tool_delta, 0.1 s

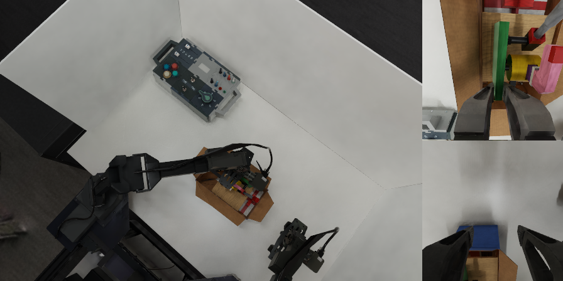R 242 1067 -100, 0 100 0, -62 0 -79, 60. L 90 1093 129, 1 100 -4, -61 -3 -79, 10. Camera 1269, 1 98 22, 100 -1 0

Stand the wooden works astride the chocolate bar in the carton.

R500500500500500500499 L497499508500500500490
